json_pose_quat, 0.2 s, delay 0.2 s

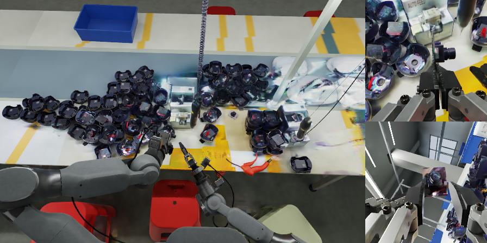R 492 61 178, 79 55 26, 34 -5 -94, 32. L 509 118 198, 68 -17 -71, -28 -96 -5, 2. Camera 64 43 1148, 49 1 -87, 3 -100 0
{"right": {"position": [0.492, 0.061, 0.178], "rotation": [0.655, -0.567, 0.216, -0.450], "gripper": 0.032}, "left": {"position": [0.509, 0.118, 0.198], "rotation": [0.032, 0.913, -0.142, 0.380], "gripper": 0.002}}

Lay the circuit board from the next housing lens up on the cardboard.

{"right": {"position": [0.508, 0.075, 0.182], "rotation": [0.652, -0.567, 0.219, -0.452]}, "left": {"position": [0.508, 0.118, 0.198], "rotation": [0.032, 0.914, -0.142, 0.379], "gripper": 0.000}}
